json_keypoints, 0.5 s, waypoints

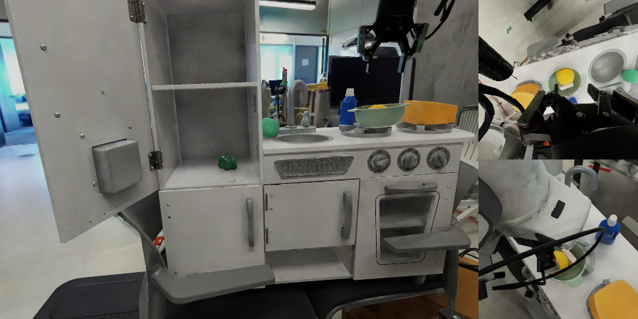R 736 -142 254, 15 -3 -99, 50 86 5, 68. Camera 211 407 215, 92 -30 -24, -32 -95 -5
{"arm": {"points": [717.3, -138.7, 372.7, 713.5, -180.2, 251.8, 757.9, -104.0, 256.5]}}

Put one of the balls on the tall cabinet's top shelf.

{"arm": {"points": [740.2, -142.7, 342.5, 731.6, -189.1, 223.6, 772.0, -110.4, 222.9]}}
